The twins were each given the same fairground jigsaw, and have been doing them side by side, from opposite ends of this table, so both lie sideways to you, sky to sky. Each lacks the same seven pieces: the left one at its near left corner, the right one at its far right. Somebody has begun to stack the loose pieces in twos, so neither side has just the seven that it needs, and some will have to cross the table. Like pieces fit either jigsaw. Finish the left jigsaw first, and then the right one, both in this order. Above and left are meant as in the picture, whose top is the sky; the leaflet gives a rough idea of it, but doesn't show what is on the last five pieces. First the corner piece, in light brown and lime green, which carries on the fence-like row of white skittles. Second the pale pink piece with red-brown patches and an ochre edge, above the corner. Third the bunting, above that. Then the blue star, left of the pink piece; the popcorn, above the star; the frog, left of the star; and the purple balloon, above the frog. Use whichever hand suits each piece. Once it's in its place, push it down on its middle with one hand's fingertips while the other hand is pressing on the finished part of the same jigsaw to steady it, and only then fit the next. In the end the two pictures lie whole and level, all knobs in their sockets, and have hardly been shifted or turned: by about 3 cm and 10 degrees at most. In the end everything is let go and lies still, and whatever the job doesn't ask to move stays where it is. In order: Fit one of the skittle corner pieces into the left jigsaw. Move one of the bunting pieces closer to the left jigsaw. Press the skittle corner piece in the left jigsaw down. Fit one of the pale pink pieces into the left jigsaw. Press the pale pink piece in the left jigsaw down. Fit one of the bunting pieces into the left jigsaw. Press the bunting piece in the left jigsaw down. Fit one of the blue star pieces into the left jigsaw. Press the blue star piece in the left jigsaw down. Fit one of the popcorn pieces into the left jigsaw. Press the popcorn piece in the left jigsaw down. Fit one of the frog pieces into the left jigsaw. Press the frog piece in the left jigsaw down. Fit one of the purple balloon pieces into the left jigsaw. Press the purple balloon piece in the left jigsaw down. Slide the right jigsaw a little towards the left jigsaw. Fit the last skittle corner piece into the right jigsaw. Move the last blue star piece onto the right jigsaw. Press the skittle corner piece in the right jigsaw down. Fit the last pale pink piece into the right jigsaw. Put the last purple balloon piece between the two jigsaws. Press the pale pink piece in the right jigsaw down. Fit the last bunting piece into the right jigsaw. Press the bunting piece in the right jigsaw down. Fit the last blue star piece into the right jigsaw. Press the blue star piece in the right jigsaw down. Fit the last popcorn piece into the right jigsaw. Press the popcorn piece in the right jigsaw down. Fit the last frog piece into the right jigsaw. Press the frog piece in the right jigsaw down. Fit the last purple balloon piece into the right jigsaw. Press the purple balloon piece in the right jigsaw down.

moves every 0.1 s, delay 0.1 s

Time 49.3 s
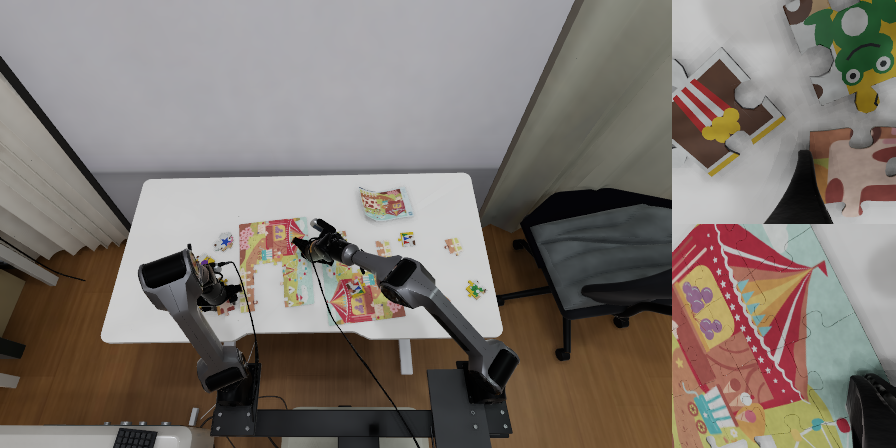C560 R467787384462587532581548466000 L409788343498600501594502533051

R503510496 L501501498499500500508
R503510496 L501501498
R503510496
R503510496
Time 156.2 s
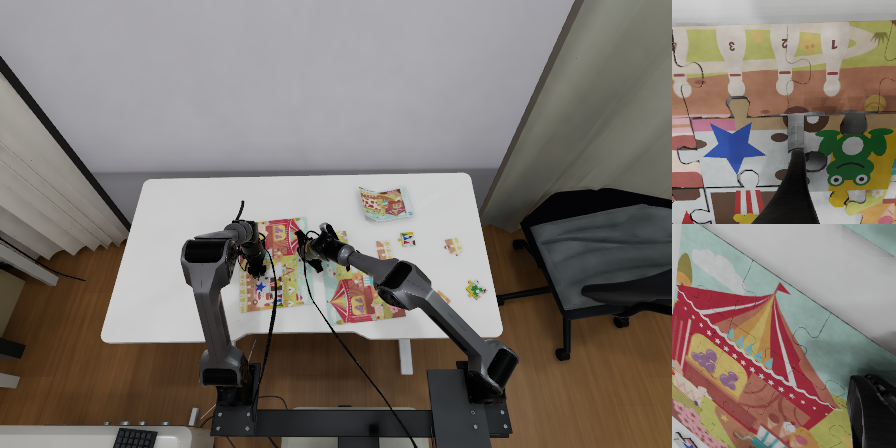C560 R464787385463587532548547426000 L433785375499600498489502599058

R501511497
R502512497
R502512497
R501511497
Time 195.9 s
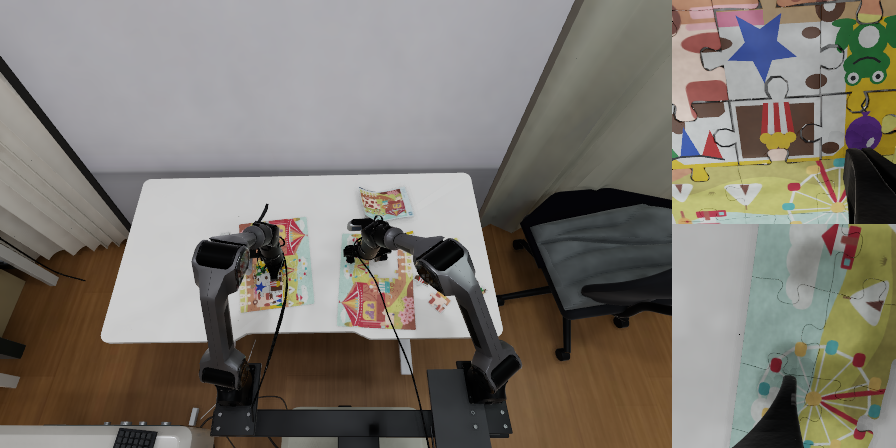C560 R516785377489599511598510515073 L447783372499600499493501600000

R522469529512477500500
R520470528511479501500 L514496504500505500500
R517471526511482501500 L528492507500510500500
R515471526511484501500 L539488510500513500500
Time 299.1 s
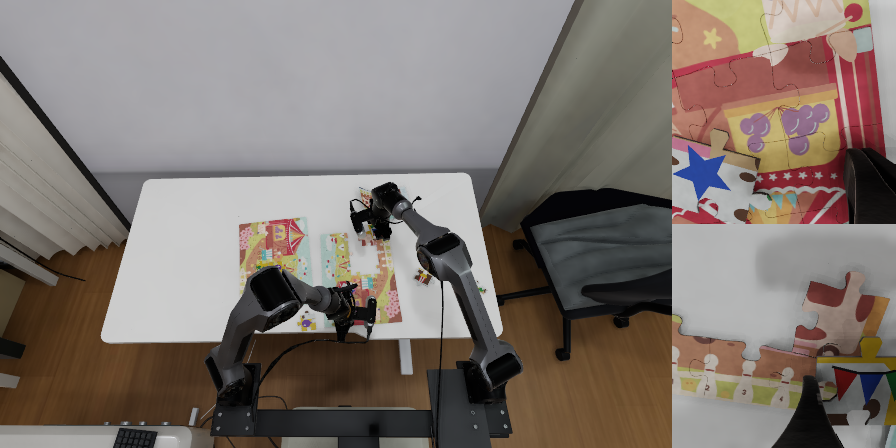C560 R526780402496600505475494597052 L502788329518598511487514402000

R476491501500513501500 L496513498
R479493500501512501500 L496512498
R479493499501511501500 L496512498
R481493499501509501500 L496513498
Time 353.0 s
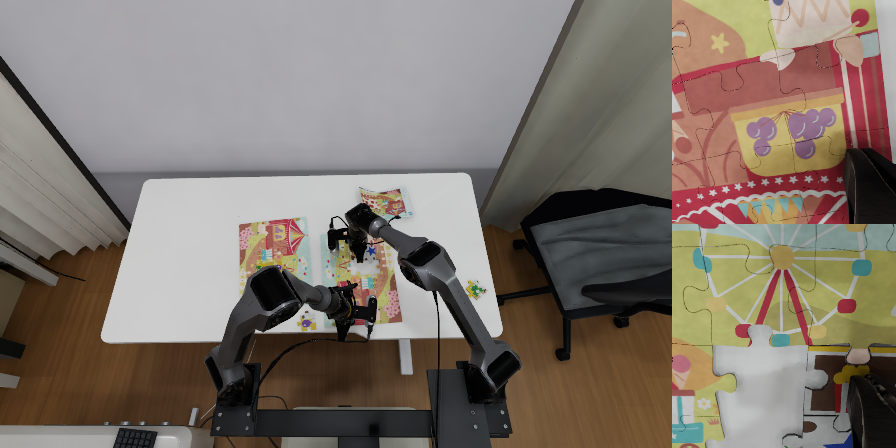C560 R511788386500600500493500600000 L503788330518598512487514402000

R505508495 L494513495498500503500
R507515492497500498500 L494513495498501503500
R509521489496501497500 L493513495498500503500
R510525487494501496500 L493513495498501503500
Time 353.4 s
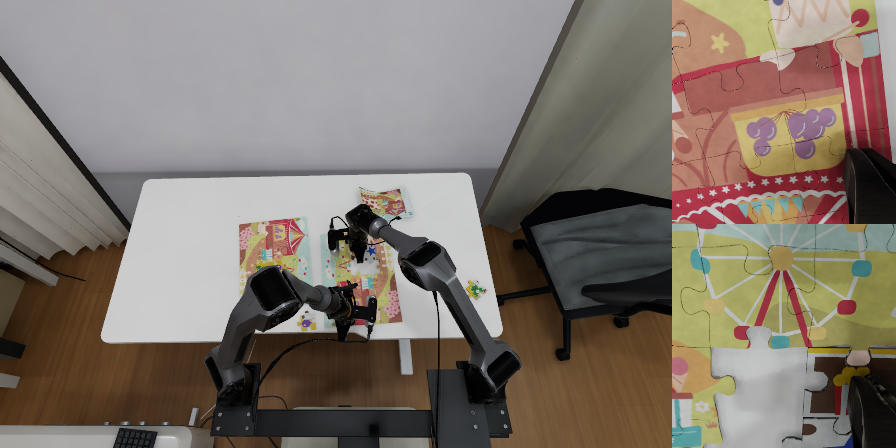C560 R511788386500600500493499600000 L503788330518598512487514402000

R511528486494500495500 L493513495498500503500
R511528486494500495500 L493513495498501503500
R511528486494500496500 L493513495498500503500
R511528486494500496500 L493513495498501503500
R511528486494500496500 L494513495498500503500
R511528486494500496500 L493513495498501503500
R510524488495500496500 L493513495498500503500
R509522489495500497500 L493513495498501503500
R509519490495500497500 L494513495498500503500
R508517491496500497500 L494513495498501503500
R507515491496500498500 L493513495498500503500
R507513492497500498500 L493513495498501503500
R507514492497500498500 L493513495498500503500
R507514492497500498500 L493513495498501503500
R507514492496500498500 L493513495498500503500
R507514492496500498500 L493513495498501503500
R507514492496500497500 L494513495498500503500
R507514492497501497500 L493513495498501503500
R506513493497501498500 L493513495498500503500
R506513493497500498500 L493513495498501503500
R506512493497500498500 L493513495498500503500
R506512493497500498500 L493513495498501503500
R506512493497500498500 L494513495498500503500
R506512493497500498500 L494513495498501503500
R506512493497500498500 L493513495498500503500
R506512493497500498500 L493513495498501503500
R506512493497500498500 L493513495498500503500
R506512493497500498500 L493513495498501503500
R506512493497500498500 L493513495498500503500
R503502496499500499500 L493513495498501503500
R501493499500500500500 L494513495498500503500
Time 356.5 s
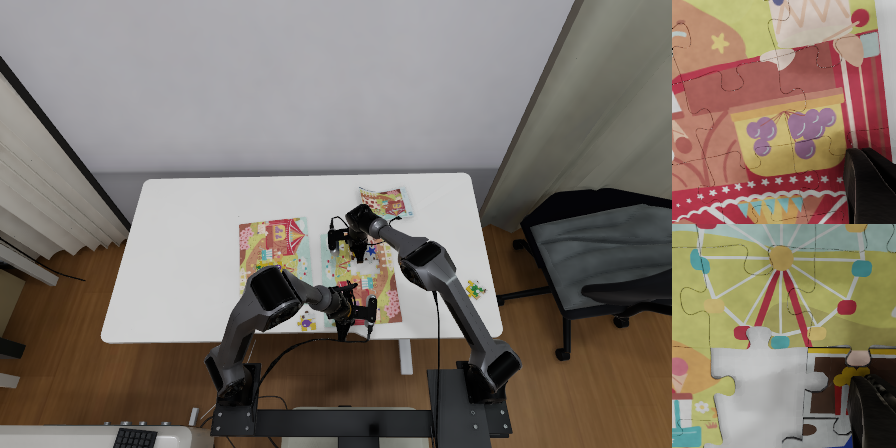C560 R511788386499600501493499600000 L503788330518598512487514402000

R502486499 L493513495498501504500
R501480500 L493513495498500503500
R515478495500503500540 L493513495498500503500
R528477491500505500540 L493513495498501503500
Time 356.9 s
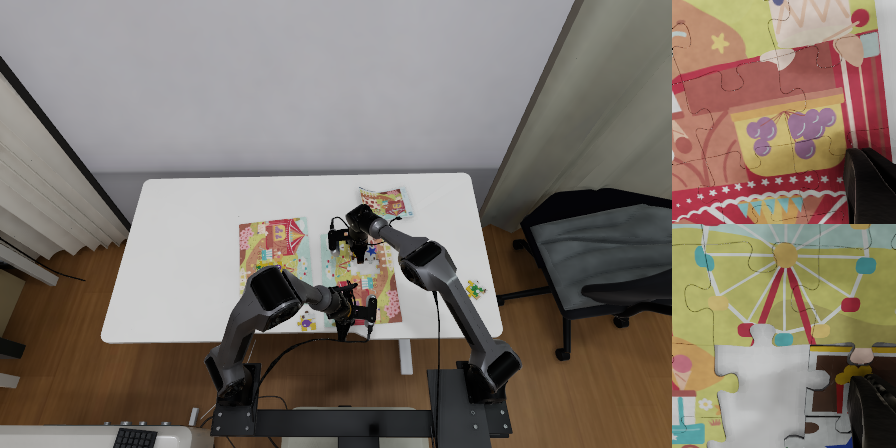C560 R513788384501600498493502600010 L503788330518598512487514402000

R535474492502507502540 L493513495498501503500
R522475503505506503539 L493513495498501503500
R522477505506507504525 L493513495498500503500
R526478502506508504511 L493513495498500503500
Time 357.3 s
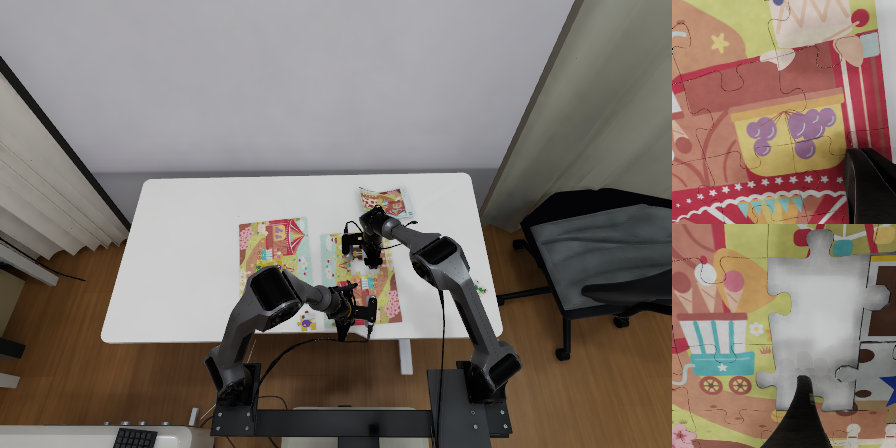C560 R524785379503600496499504600067 L503788330518598512487514402000

R533479498505508503500 L494513495498500503500
R523481503505506503500 L493513495498501503500
R523482504505507503500 L493513495498501503500
R527482501505508503500 L493513495498501503500
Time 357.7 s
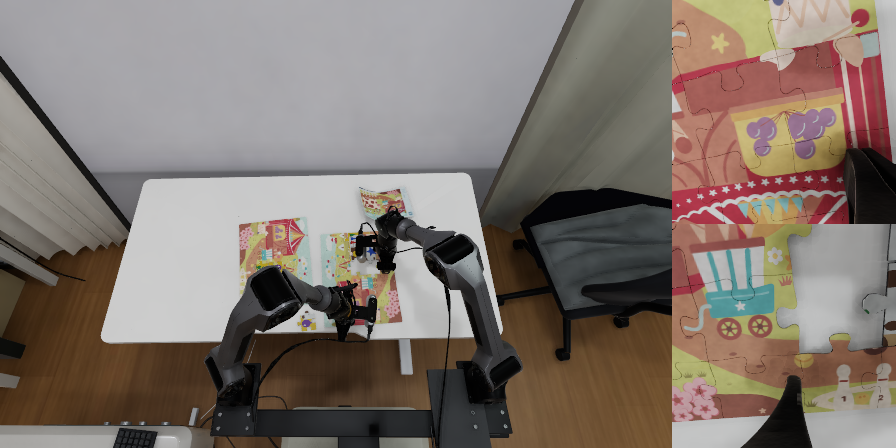C560 R534784375503600495505504600068 L503788330518598512487514402000

R533482498505510503500 L493513495498500503500
R523483503505508503500 L493513495498500503500
R524484504505508503500 L494513495498500503500
R528485502505509503500 L494513495498501503500
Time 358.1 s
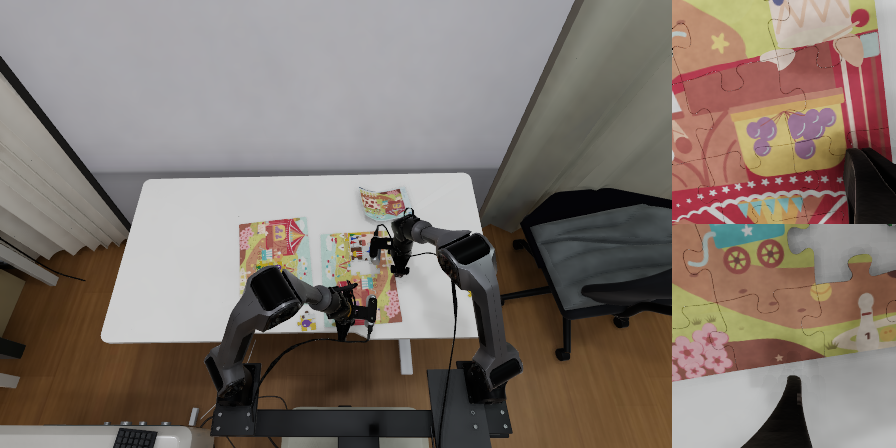C560 R544783372503600495513504599068 L503788330518598512487514402000

R534486498505511502500 L493513495498501503500
R524486502505509502500 L493513495498501503500
R524487502505509502500 L493513495498500503500
R528487501506511502500 L493513495498500503500
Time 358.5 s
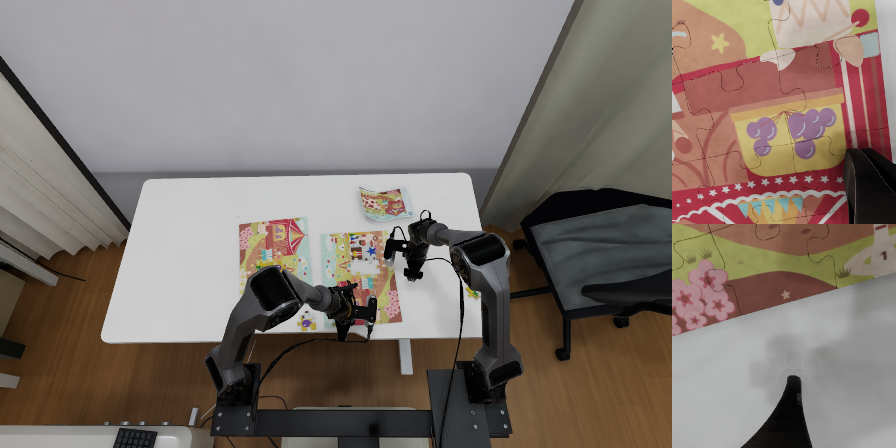C560 R554783368502600495523504597068 L503788330518598512487514402000

R535487498506513502500 L493513495498500503500
R525487503505510502500 L494513495498501503500
R525488503505510502500 L493513495498501503500
R528489502505512502500 L493513495498501503500
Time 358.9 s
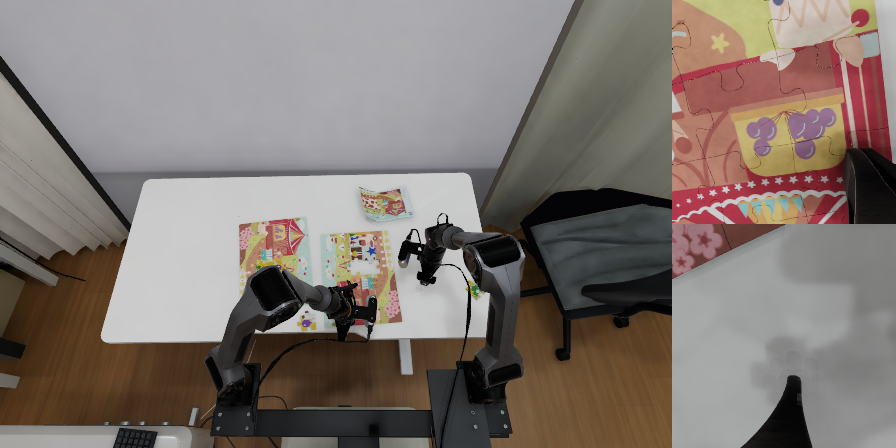C560 R565782364502600495533504594068 L503788330518598512487514402000

R535490498505514502500 L494513495498500503500
R526490502505511501500 L494513495498500503500
R526491502506511501500 L493513495498500503500
R530491501506513501500 L493513495498501503500
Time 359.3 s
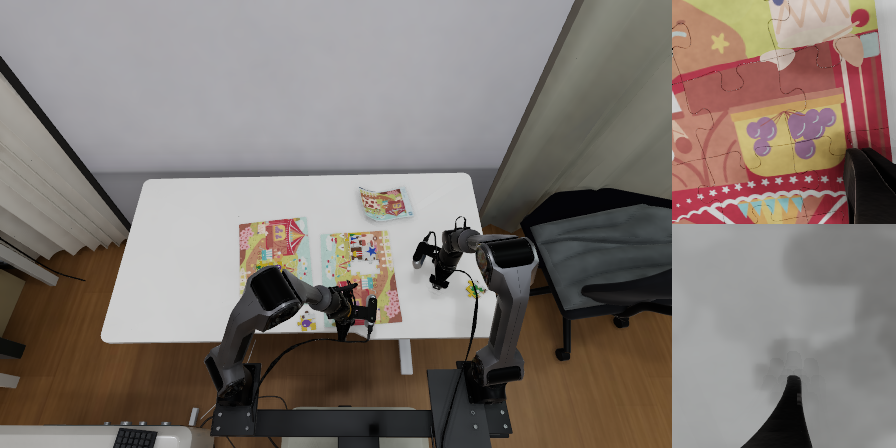C560 R575783360501600495546504589068 L503788330518598512487514402000

R536492499506515501500 L493513495498500503500
R540493497505517500500 L493513495498501503500
R540494497505518500500 L493513495498500503500
R537494498505516500500 L493513495498501503500
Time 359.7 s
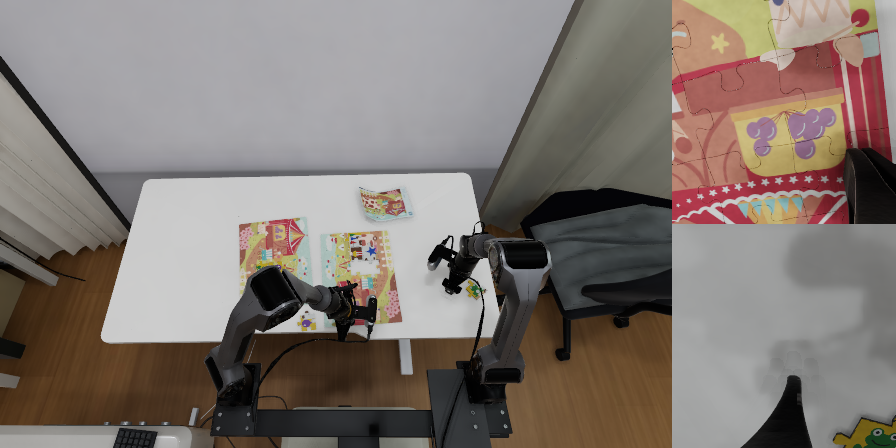C560 R587784355500600495561504579068 L503788330518598512487514402000

R533495500505515500500 L493513495498500503500
R528495502506513500500 L493513495498501503500
R524495503506511500500 L493513495498500503500
R520494504505509500500 L493513495498501503500
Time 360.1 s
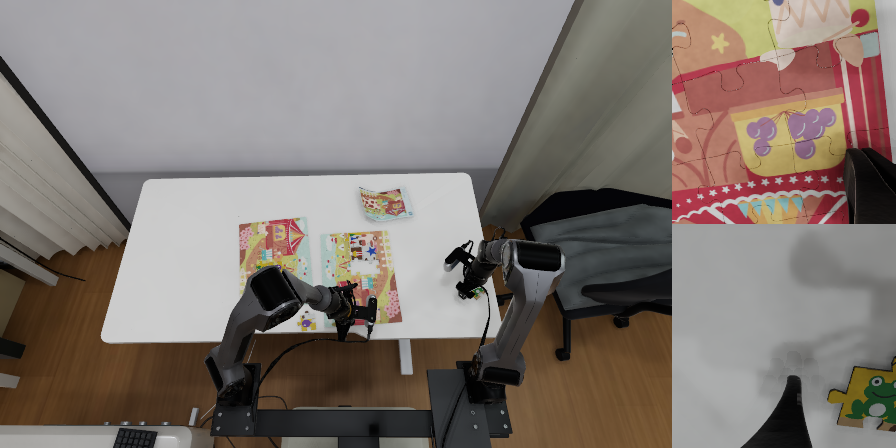C560 R597785352499600495572504569068 L503788330518598512487514402000

R517494505505507499500 L494513495498500503500
R514494506504506499500 L494513495498501503500
R510494507504504499500 L493513495498500503500
R506496507504502499500 L493513495498501503500
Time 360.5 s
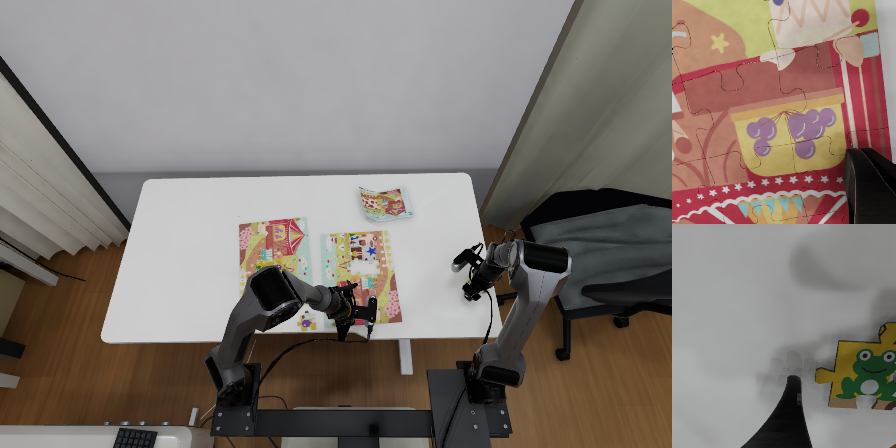C560 R600785351499600496577503564068 L503788330518598512487514402000

R503499507504501499500 L493513495498500503500
R501502507504500499500 L493513495498501503500
R500503507503500499500 L493513495498500503500
R500501508503500499500 L493513495498501503500
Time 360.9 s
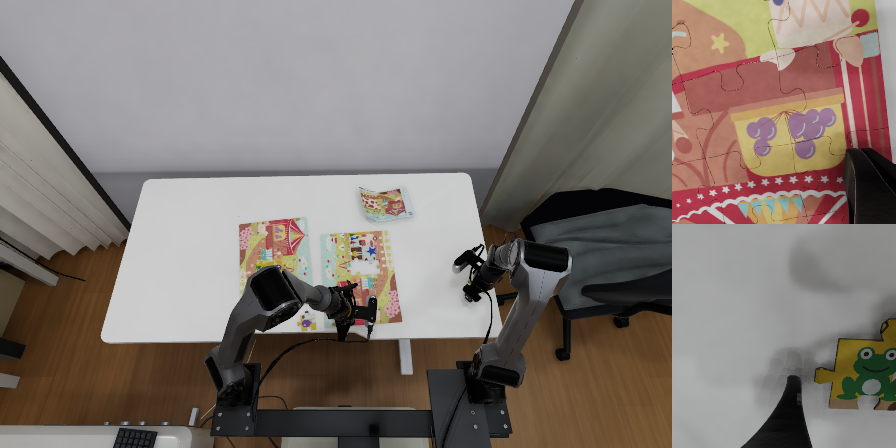C560 R601787350499600497577503564068 L503788330518598512487514402000

R501497508503500500500 L494513495498500503500
R501495508504500500500 L493513495498501503500
R501494509504500499500 L493513495498500503500
R501494509504500499500 L493513495498501503500
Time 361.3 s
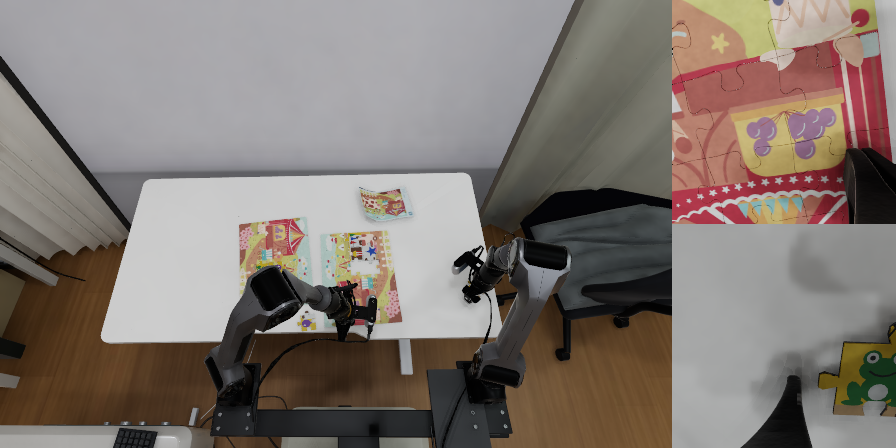C560 R600788350499600496577503564068 L503788330518598512487514402000

R501494509503500499500 L493513495498500503500
R502494508503500499500 L493513495498501503500
R502495507503500499500 L493513495498500503500
R501496507 L493513495498501503500
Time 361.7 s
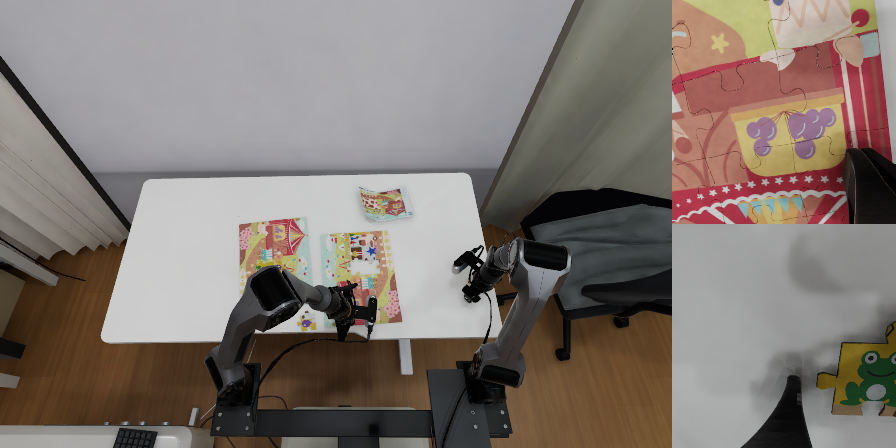C560 R601788351499600497577502564068 L503788330518598512487514402000

R501497505 L494513495498500503500
R501498503 L494513495498501503500
R501499502 L493513495498500503500
L493513495498501503500
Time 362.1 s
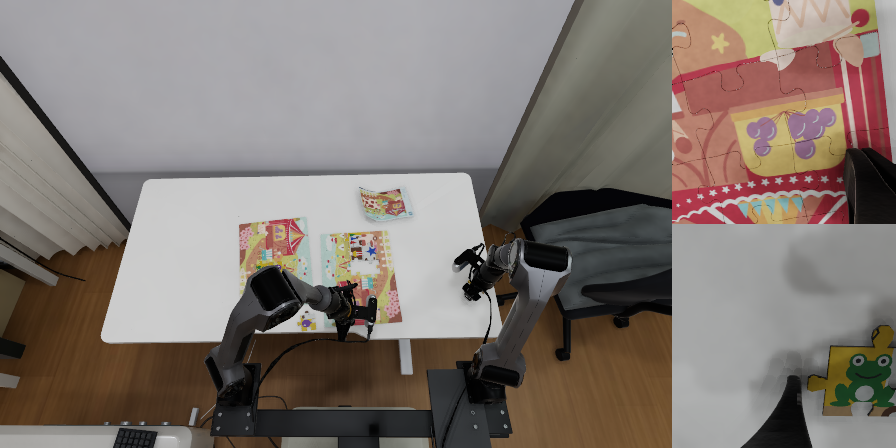C560 R601787352500600499577500563068 L503788330518598512487514402000

L493513495498500503500
L493513495498501503500
L493513495498500503500
R500503500500501501500 L493513495498501503500
R500506501500502501500 L494513495498500503500
R500509502500503500500 L494513495498501503500
R499508501 L493513495498500503500
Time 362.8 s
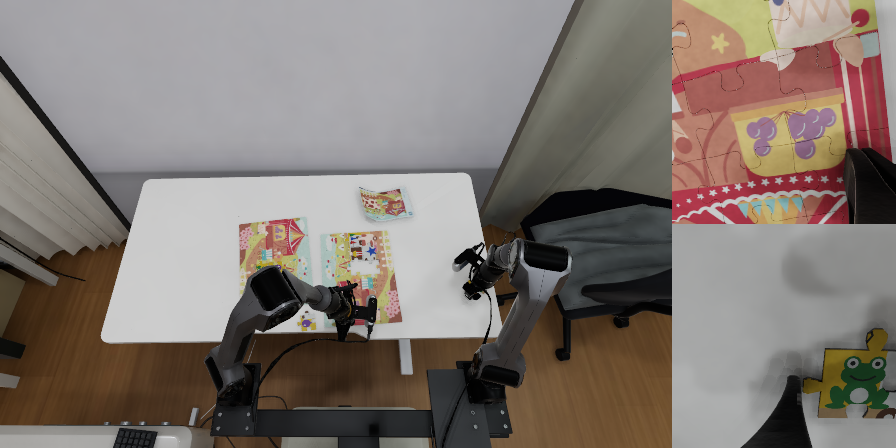C560 R601787353500600500577500563068 L503788330518598512487514402000

R499507497 L493513495498501503500
R498506494498501501500 L493513495498500503500
R498506494 L493513495498501503500
R498506493 L493513495498500503500
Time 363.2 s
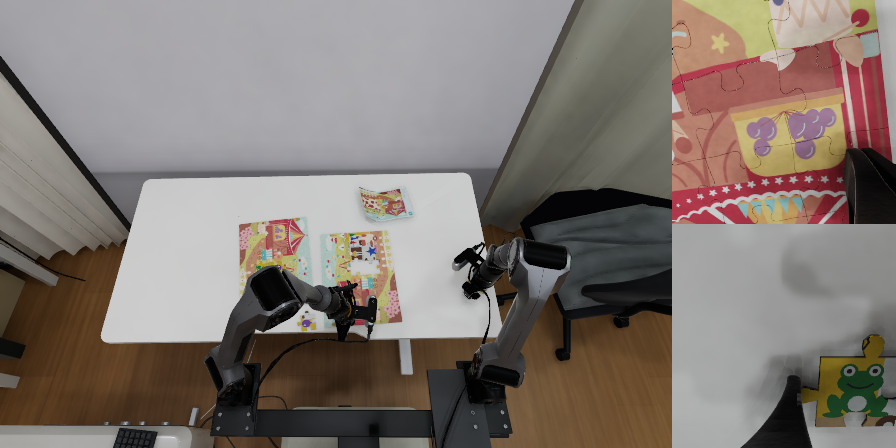C560 R601788353500600501579499562068 L503788330518598512487514402000

R498505494498500501495 L493513495498501503500
R498504494498500501495 L493513495498500503500
R498504494498500501495 L493513495498501503500
R499504495498501501495 L493513495498500503500
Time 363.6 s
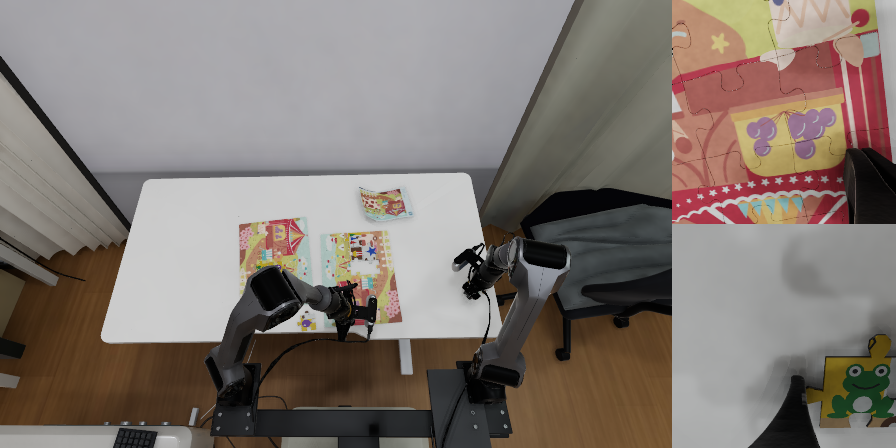C560 R601789353500600500578500562064 L503788330518598512487514402000

R499503496499501500495 L493513495498501503500
R499502497499500500495 L493513495498500503500
R500502498499500500495 L494513495498501503500
R500502498500500500495 L494513495498500503500
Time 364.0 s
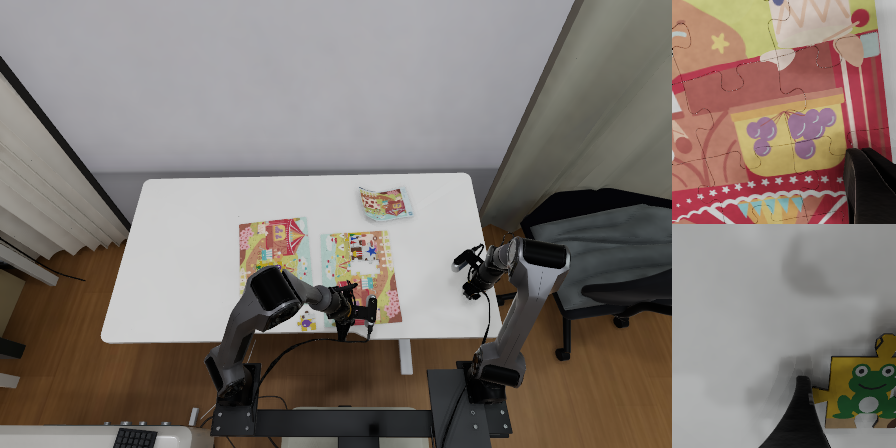C560 R601789352500600499578501562058 L503788330518598512487514402000

R500501498500500500495 L493513495498501503500
R500501498500500500495 L493513495498500503500
R500501499500500500508 L493513495498501503500
L493513495498500503500
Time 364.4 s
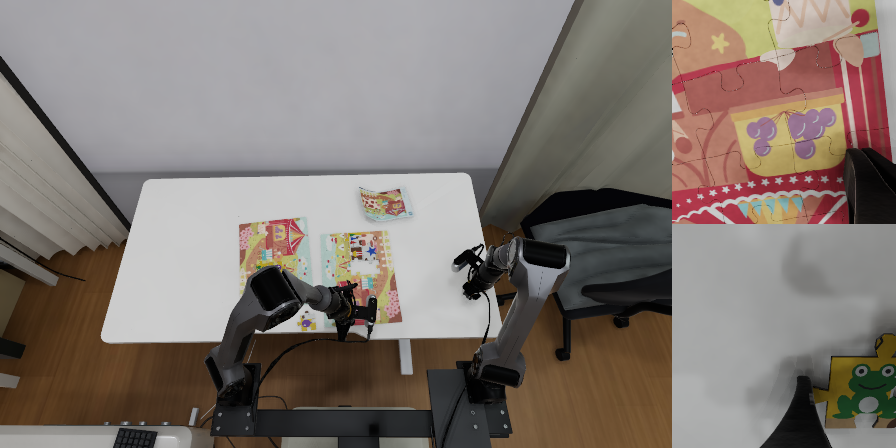C560 R601789352500600499578501562058 L503788330518598512487514402000

L493513495498501503500
R499501498 L493513495498500503500
R499501498 L493513495498501503500
R500501499 L493513495498500503500
L494513495498501503500
L494513495498500503500
R499501499 L493513495498501503500
R499501498 L493513495498500503500
R499502498 L493513495498501503500
R500501499 L493513495498500503500
L494513495498501503500
R500493500 L494513495498500503500
R500485501 L493513495498501503500
R486482505500494500500 L493513495498500503500
R473479511501487500500 L493513495498501503500
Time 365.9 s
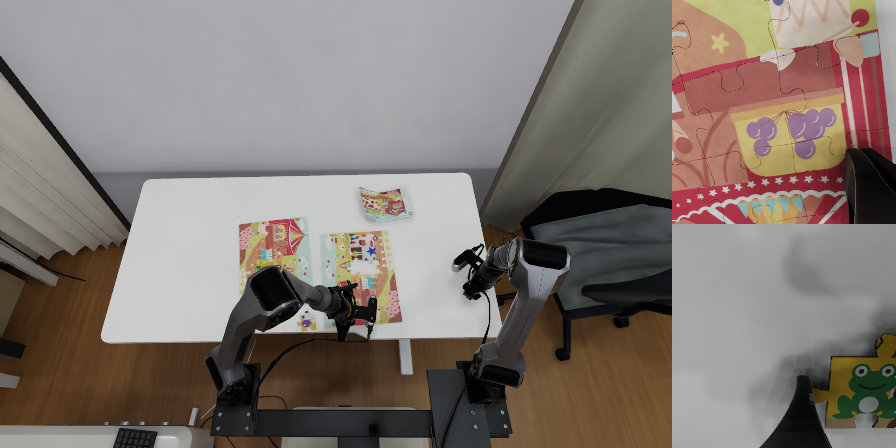C560 R600787352500600499578501563058 L503788330518598512487514402000

R472483512501486500500 L493513495498500503500
R469484516502485499500 L493513495498501503500
R466485518502484499500 L493513495498500503500
R470485518502485499500 L493513495498501503500
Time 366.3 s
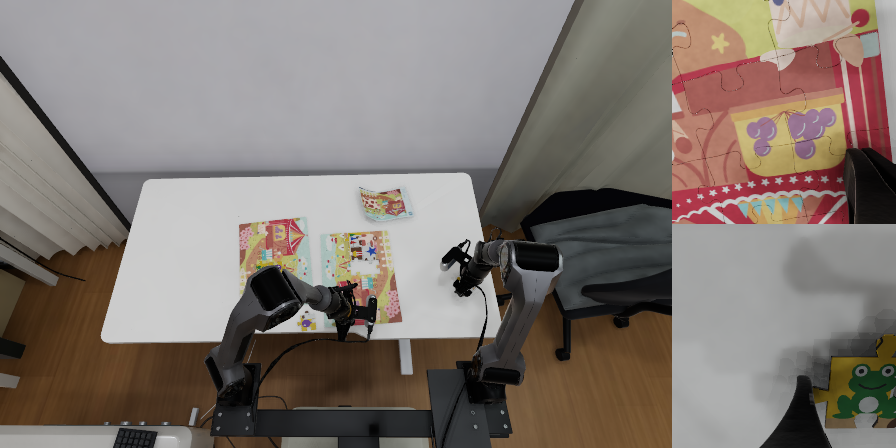C560 R591784354499600498568502573058 L503788330518598512487514402000

R467486518502485500500 L493513495498500503500
R465486519502484500500 L494513495498501503500
R466487518502485500500 L494513495498500503500
R463488518501484499500 L494513495498501503500
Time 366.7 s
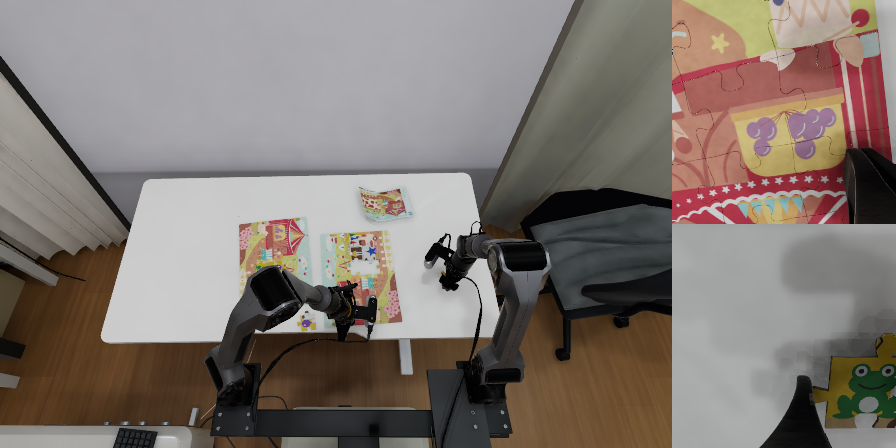C560 R578782360499600500554501584058 L503788330518598512487514402000

R462490517501484499500 L493513495498500503500
R462491516501484499500 L493513495498501503500
R461492516501485499500 L493513495498500503500
R460493516500485499500 L493513495498501503500
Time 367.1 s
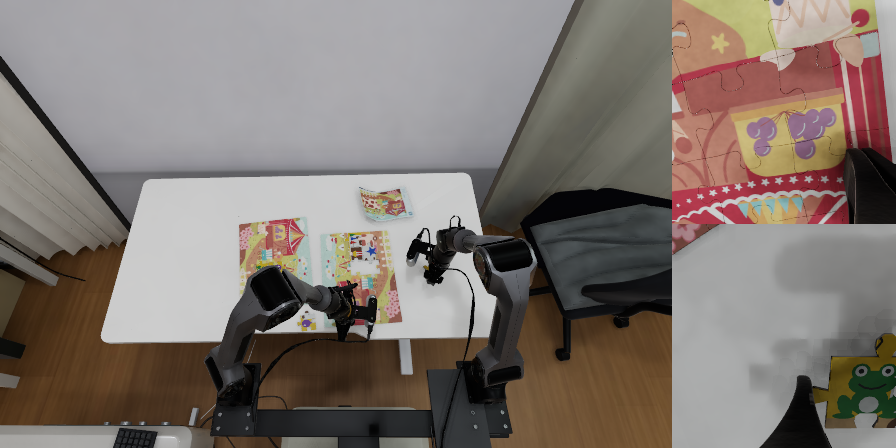C560 R567780364499600500540500592058 L503788330518598512487514402000

R460493516500485499500 L493513495498500503500
R459493516500486500500 L493513495498501503500
R459493515501486500500 L493513495498500503500
R459494514501486500500 L493513495498501503500
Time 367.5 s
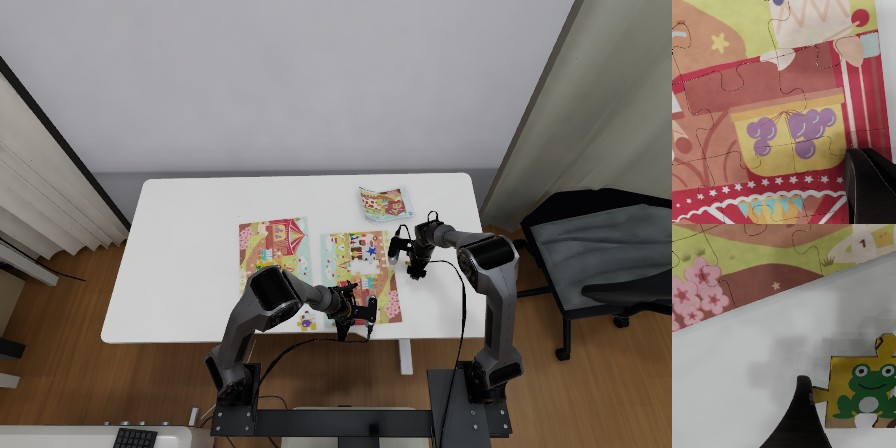C560 R554780369499600500525500597058 L503788330518598512487514402000

R458495513501487499500 L493513495498500503500
R458496513501487499500 L493513495498501503500
R459496512501487499500 L493513495498500503500
R461497510501488499500 L493513495498501503500
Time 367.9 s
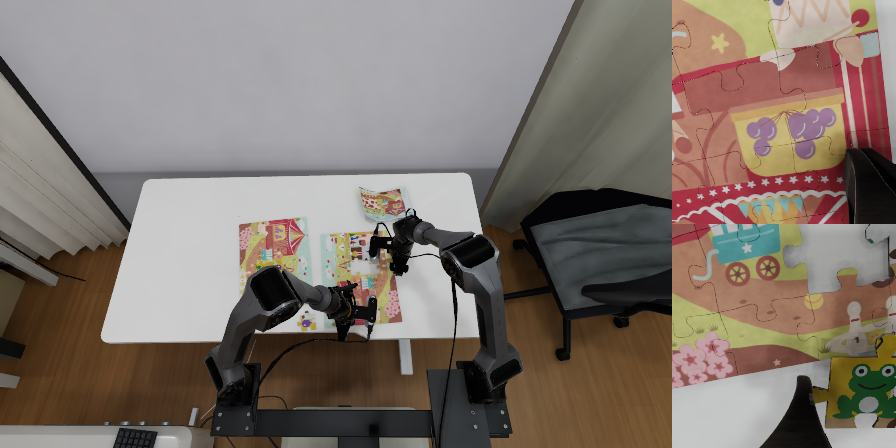C560 R540781373499600500512500599058 L503788330518598512487514402000

R466498508500490500500 L493513495498500503500
R471498506500491500500 L493513495498501504500
R477497505501493500500 L494513494498500503500
R480496504501494500500 L493513495498501503500
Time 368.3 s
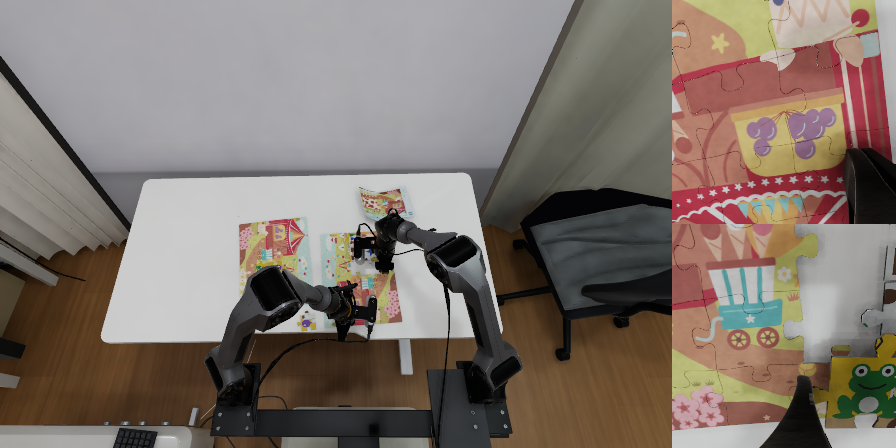C560 R530783374499600500501500600058 L503788330518598512487514402000

R484495504501496500500 L493513495498500503500
R489496502501496500500 L493513495498501503500
R492498500501497500500 L493513495498500503500
R494499498 L493513495498501504500
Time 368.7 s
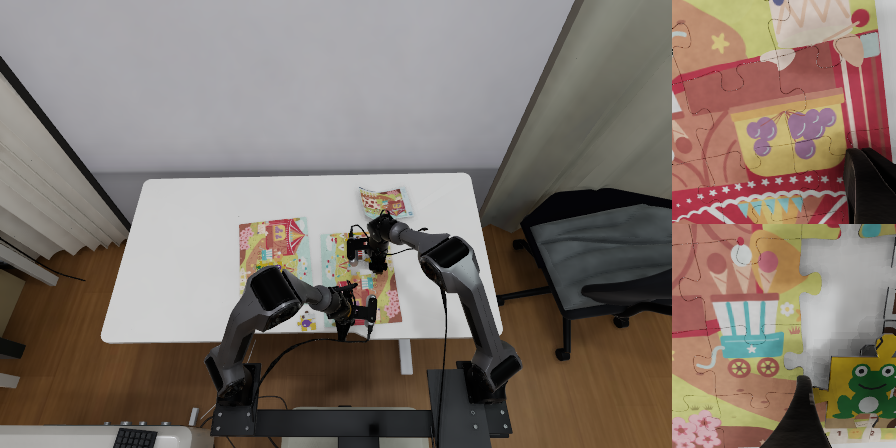C560 R525784374499600499497501600058 L503788330518598512487514402000

R494499498501497500500 L493513495498500503500
R494500498 L493513495498501503500
R495500498 L493513495498501503500
R497498500 L493513495498501503500
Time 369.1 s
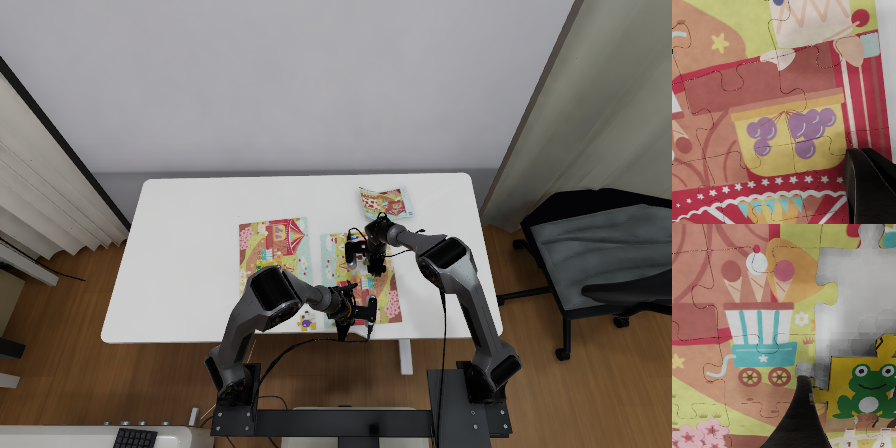C560 R524785373500600498495502600058 L503788330518598512487514402000

R498496502 L493513495498500503500
R498495503 L493513495498500503500
R498495503 L493513495498500503500
R498495503 L493513495498501503500
R498495503 L493513495498501503500
R499495503 L493513495498501503500
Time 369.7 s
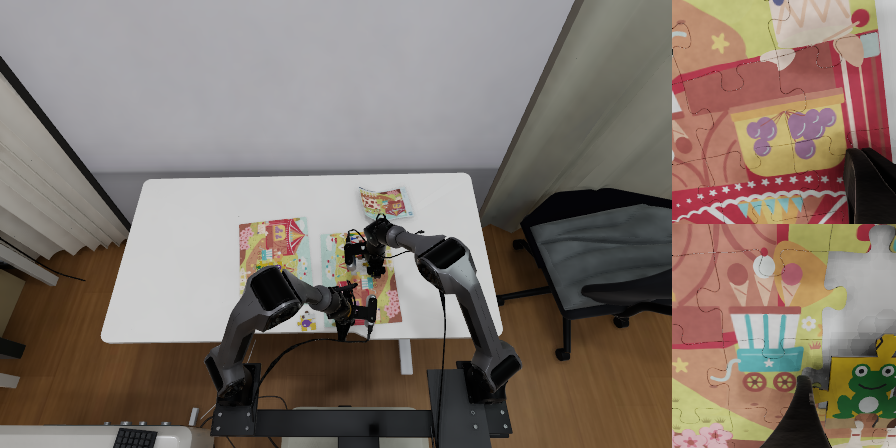C560 R524786372500600498494502600058 L503788330518598512487514402000

R499495503 L493513495498500503500
R499496502 L493513495498500503500
R499496502 L493513495498500503500
R499497502 L494513495498501503500
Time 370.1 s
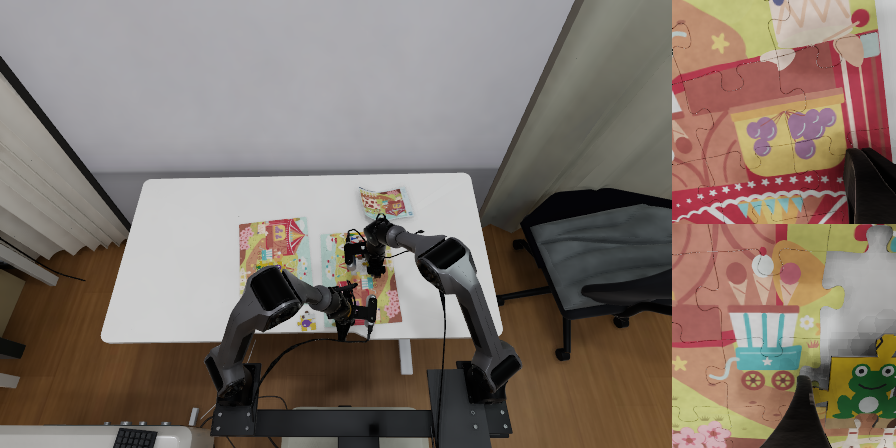C560 R524785372500600499494501600058 L503788330518598512487514402000

R499498501 L494513495498501503500
L493513495498501504500
L493513495498500503500
R499502499 L493513495498500503500
R498505498 L493513495498501503500
R498508497 L493513495498501503500
R498510496 L493513495498501503500
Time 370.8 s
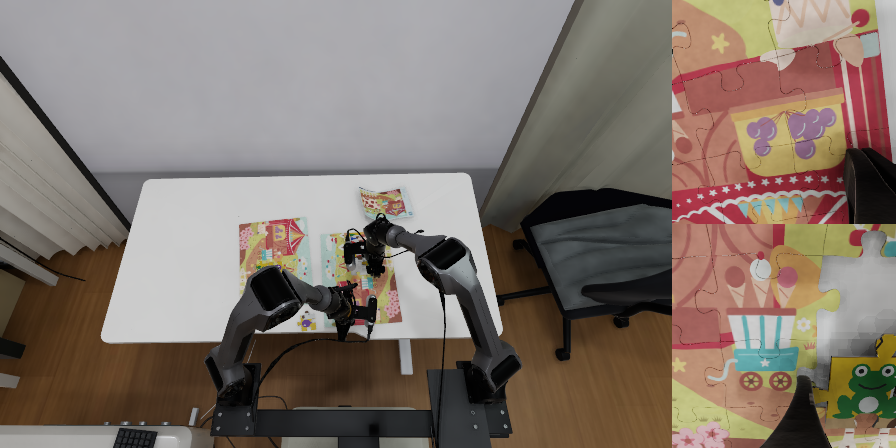C560 R523785373499600500493500600058 L503788330518598512487514402000

R499513495 L493513495498500503500
R501513494 L493513495498500503500
R503512494 L493513495498500503500
R503510494 L493513495498501503500
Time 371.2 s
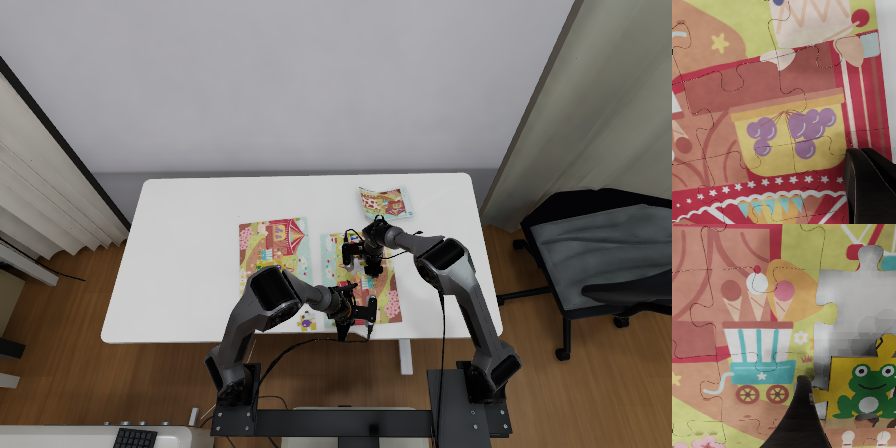C560 R522786373498600501493499600058 L503788330518598512487514402000

R503509495 L493513495498501503500
R503507495 L493513495498501503500
R502504497 L494513495498500503500
R501502499 L494513495498500503500
